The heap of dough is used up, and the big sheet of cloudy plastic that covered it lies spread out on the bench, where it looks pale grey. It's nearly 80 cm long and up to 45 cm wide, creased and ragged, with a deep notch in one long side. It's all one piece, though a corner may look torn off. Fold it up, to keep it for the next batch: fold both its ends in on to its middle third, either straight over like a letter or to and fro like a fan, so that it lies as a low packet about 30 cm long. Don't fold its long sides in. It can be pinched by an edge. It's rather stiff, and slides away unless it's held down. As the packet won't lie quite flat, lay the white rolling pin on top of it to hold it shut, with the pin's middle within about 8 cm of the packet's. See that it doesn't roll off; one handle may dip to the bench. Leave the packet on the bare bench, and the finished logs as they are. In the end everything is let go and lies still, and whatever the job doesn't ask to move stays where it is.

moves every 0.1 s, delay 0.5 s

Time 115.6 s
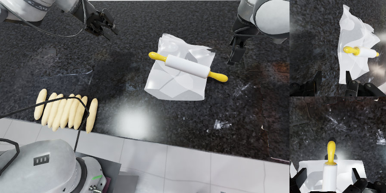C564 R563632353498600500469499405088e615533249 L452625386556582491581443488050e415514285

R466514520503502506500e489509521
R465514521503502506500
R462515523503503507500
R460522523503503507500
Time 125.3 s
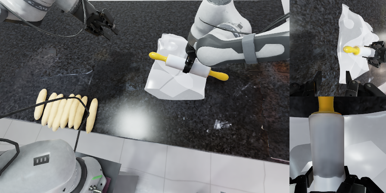C564 R529669370485599505464499407059e601552279 L452625386556582491581443488050e415514285

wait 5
R500489499499501498490
R500478498499501496490
R496468497498500493490
R493460496496500491490
R487454497496501489490
R482450498495501487490
R484459502497501490490
R489469504498501494490e483491501
R495480505499502497490e492496500
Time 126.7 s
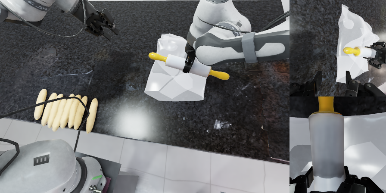C564 R529667369488599504465500406059e599550278 L452625386556582491581443488050e415514285

R501487505
R503489506
R502489506
R500490505
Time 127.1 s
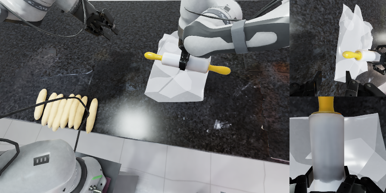C564 R525658367498600501466500406059e593545278 L452625386556582491581443488050e415514285

R497492502
R495495500
R496498499
R498500499
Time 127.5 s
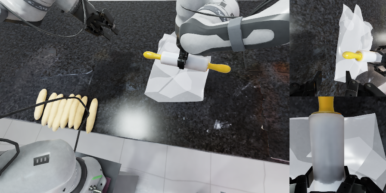C564 R525656367501600501465501406059e592544278 L452625386556582491581443488050e415514285

hold
hold
hold
hold
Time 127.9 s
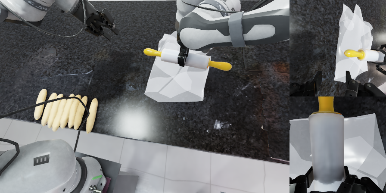C564 R525654368501600500464501407059e591544278 L452625386556582491581443488050e415514285

hold
R488507506
R477512512
R478511512
R477515515e488524519
R480517516e489527519
R487515516
R491517514
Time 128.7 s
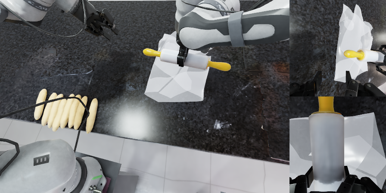C564 R523654368500600500464500407059e591545278 L452625386556582491581443488050e415514285

R494517511
R498513510
R500513508e502517508
R501513508502500498490e503517507
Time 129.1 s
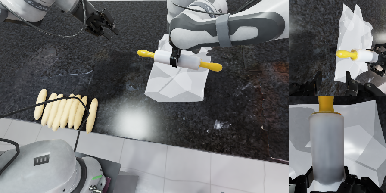C564 R516657370499600499465498406059e588550282 L452625386556582491581443488050e415514285

R500512507
R498509505
R499508505
R499508504
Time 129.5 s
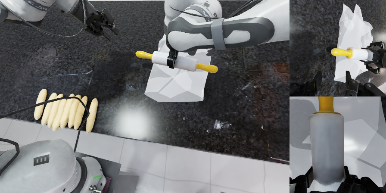C564 R514661371498600498464497407059e588555285 L452625386556582491581443488050e415514285

R499510504e505514504
R499511503502500498490e505516505
R499510503
R499508502
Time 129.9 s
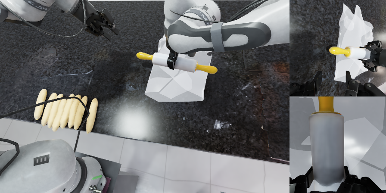C564 R514665372499600498464497407059e588558287 L452625386556582491581443488050e415514285

R500507502
R500506502
R500506501
R500506501
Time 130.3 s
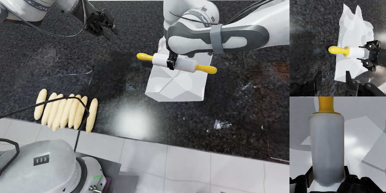C564 R514666373500600498464498407059e588560287 L452625386556582491581443488050e415514285

R500505501
R500505500
R500504499
R500503498
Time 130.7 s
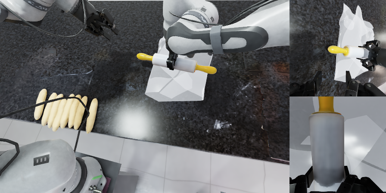C564 R514666373500600498464498407059e589561288 L452625386556582491581443488050e415514285

R500503498
R500502498
R499501498
R499501498
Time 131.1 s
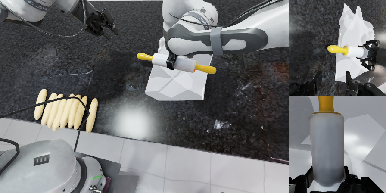C564 R514667374500600499464499407059e589562288 L452625386556582491581443488050e415514285

hold
hold
R500498501
R500498501
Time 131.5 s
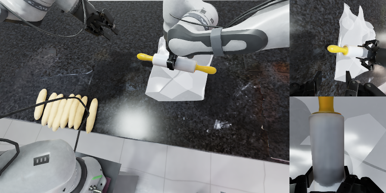C564 R514668374500600499464499407059e589563288 L452625386556582491581443488050e415514285

R500498501
R500498501
R501498501
R501498501
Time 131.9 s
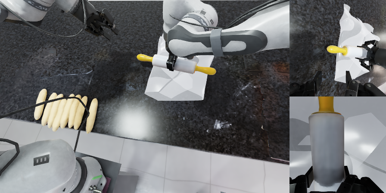C564 R514668373500600499464499407059e590563288 L452625386556582491581443488050e415514285

R501498501
R501498501
R501498500
R502498500
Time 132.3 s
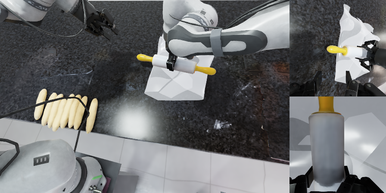C564 R514668373500600499464499407059e590563288 L452625386556582491581443488050e415514285

R502498500
R502499500
R502499500
hold
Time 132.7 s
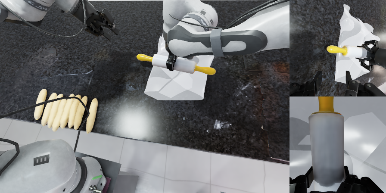C564 R514668373500600499464499407059e590563288 L452625386556582491581443488050e415514285

hold
hold
hold
hold
hold
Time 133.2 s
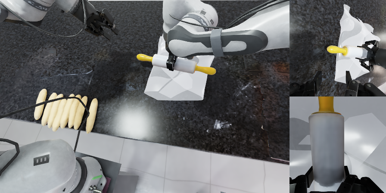C564 R514668373500600499464499407059e590563288 L452625386556582491581443488050e415514285

hold
hold
hold
hold
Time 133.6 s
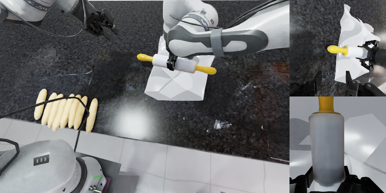C564 R514668373500600500464500407059e590562288 L452625386556582491581443488050e415514285

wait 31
R500489501
R501477502
R504470505
R507466508
R514472513500502499490
R519480518499503499490e505504500
R519491518499503499490e505511503
R516499516
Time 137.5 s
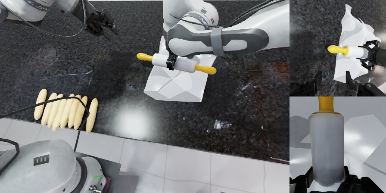C564 R514666373500600500464500407059e589561288 L452625386556582491581443488050e415514285

R509508512
R504514508
R502518506
R502518506
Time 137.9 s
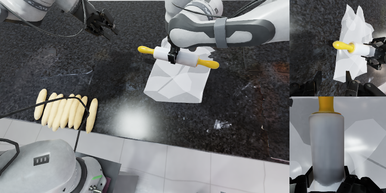C564 R516660377500600501461501408059e589559287 L452625386556582491581443488050e415514285

R502515507
R501510508e503520506
R501509508e503519505
R500509507
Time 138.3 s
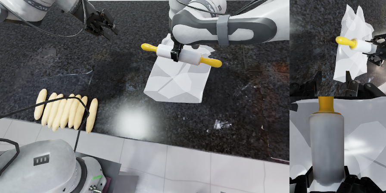C564 R520660380500600500459500409059e590561287 L452625386556582491581443488050e415514285

R499510505
R499510505
R499508505
R499506505
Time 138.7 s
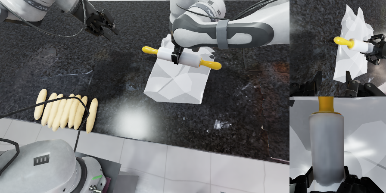C564 R520664379500600500459500409059e591563288 L452625386556582491581443488050e415514285

R498505504
R498504504
R498504503
R499503502
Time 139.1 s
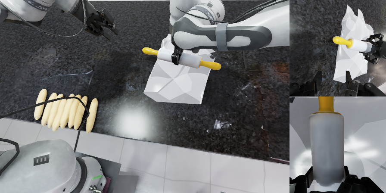C564 R521666380501600500460500408059e591565289 L452625386556582491581443488050e415514285

R499502500
hold
hold
hold
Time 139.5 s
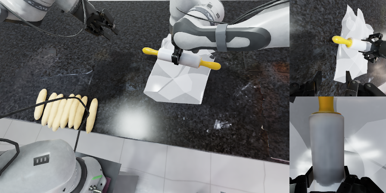C564 R521667381501600501460501408059e591567289 L452625386556582491581443488050e415514285

hold
hold
hold
hold
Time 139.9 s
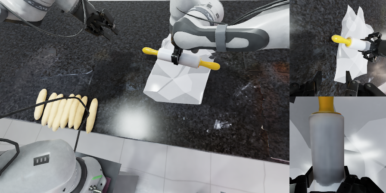C564 R520668381500600500460500408059e591569289 L452625386556582491581443488050e415514285

hold
hold
hold
hold
